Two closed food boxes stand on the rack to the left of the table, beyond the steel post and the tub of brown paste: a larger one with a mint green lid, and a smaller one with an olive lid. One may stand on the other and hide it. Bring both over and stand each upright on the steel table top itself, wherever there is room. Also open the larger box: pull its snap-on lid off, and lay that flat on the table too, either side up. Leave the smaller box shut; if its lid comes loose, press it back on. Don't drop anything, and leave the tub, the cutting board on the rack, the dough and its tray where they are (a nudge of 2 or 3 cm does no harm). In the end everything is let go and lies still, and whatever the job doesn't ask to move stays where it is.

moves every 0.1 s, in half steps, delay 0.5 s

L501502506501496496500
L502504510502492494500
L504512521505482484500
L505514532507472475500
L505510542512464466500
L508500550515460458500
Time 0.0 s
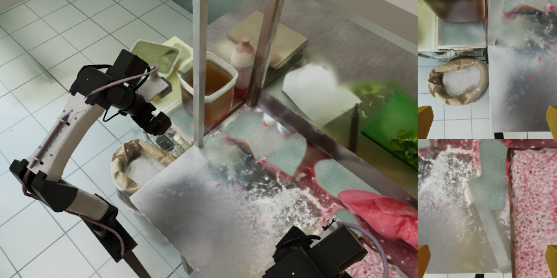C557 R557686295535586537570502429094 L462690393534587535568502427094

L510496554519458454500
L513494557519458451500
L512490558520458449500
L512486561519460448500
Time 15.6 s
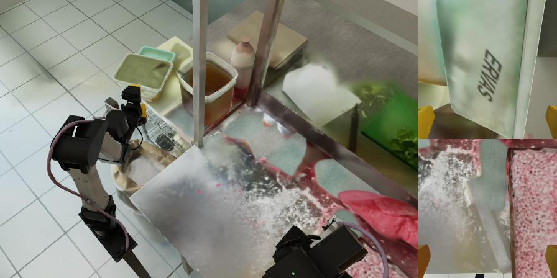C557 R557686295535586537570502429094 L437727445521502598502400502093

L514508521
L513510518
L515512517
L516514518
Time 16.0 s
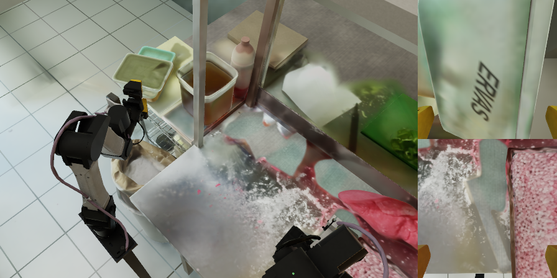C557 R557686295535586537570502429094 L437726450520501598502400500093

L514514514
L512512510
L511514506494502501500
L512516504494502501500
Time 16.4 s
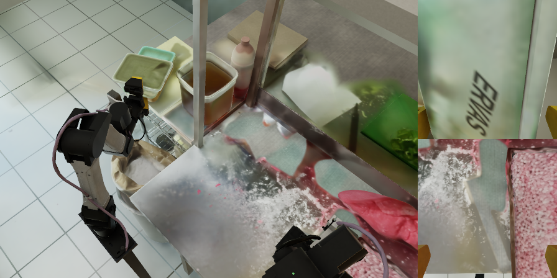C557 R557686295535586537570503429094 L438726452520500598502400499093

L512514504494502501500
L512510504
L509506505
L505508504
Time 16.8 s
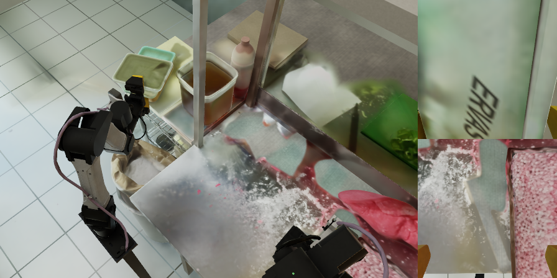C557 R557686295535586537570503429094 L438726453520499598502400499093

L502510501
L503510500
L503506500
hold
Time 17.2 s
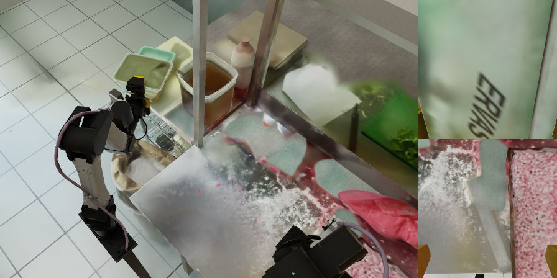C557 R557686295535586537570503429094 L439726454521500598501400499093

hold
hold
hold
L500498500500500500460
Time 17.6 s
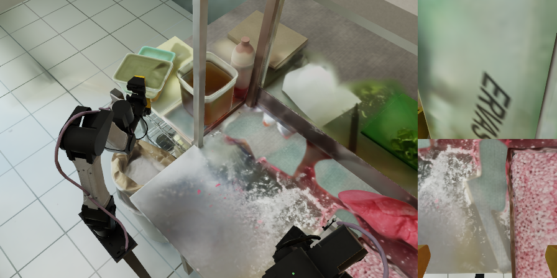C557 R557686295535586537570503429094 L439728454521502598502400501093

L498498499500500500460
L500498500500500500460
L498500499500500500460
L498500499500500500460
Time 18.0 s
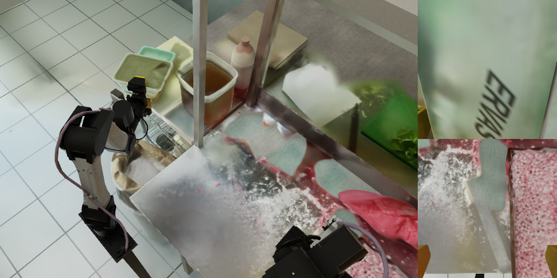C557 R557686295535586537570503429094 L440728454521502598502400502093

L498500499500500500460
L500492500
L500484500
L500466500
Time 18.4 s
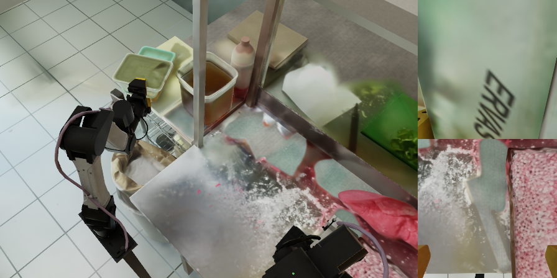C557 R557686295535586537570503429094 L440728454521502598502400502074

L500448500
L501442498
L500438497
L501442498508500499490
L500446500512500497490
L500446500514500498490
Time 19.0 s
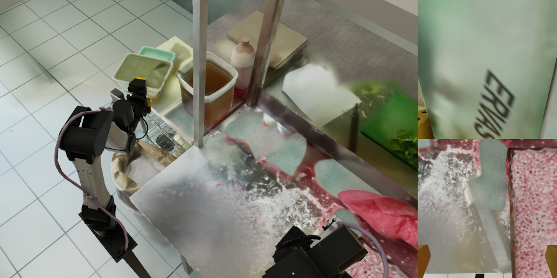C557 R557686295535586537570503429094 L440727454521504598502400504074

L500448500515500497490
L500446500515500497490
L500446500515500497490
L500448500515500497490
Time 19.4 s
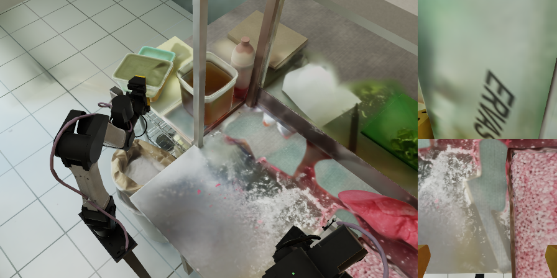C557 R557686295535586537570503429094 L439726454521509597503400508074

L502450501515500497490
L502452501517500498490
L500452503517500498490
L502456504517500498490
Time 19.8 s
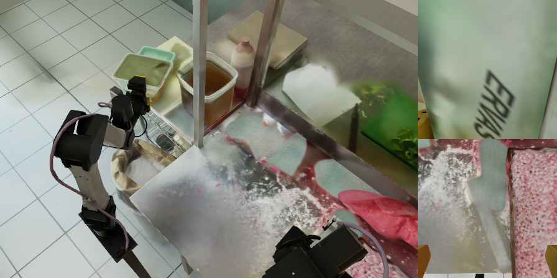C557 R557686295535586537570503429094 L439726454521509597503400509074

L502460504517500498490
L502466504514500498490
L502472501511500499490
L502478501508500499490
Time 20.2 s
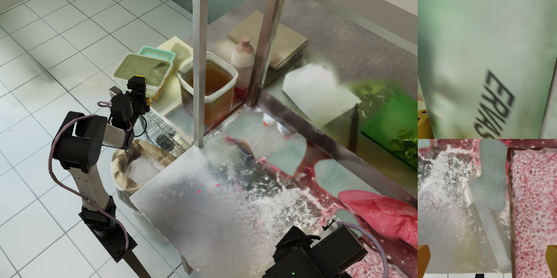C557 R557686295535586537570503429094 L439725454521510597503400509074

L500486500507500501490
L500492500
hold
L500504500
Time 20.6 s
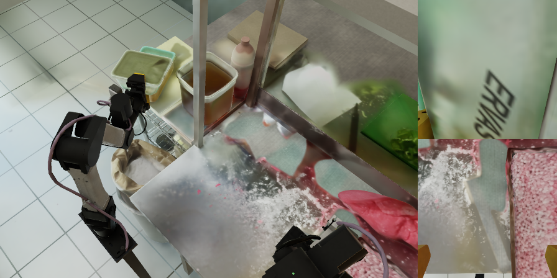C557 R557686295535586537570503429094 L439722454521506598502400505074

L500508500
L500508500
L498506493
L498504486496500502490
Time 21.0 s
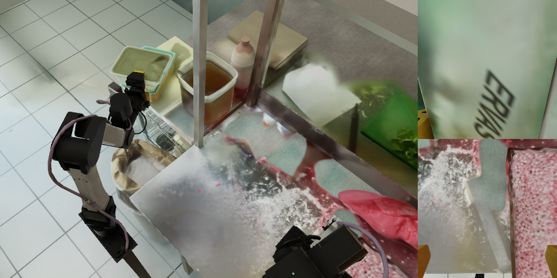C557 R557686295535586537570503429094 L440719454521502598501400502074

L495500465493500502490
L491500447490500502490
L489514424482500503490
L488534413472500506490
L490556410463502508490
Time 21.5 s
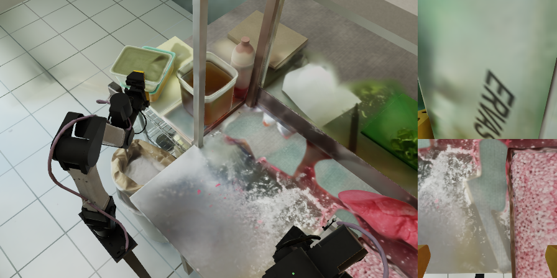C557 R557686295535586537570503429094 L440719454521501598502400501074

L491568408458502510490
L496580409456504511490
L497590408453504511490
L501598409452506512490
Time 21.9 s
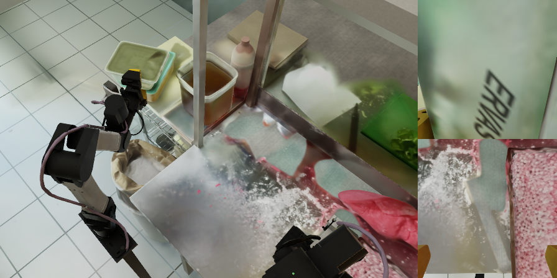C557 R557686295535586537570503429094 L438708445521495598501400495074

L503602410452508512490
L509606409452510512490
L510610411452512515490
L517612411452516515490
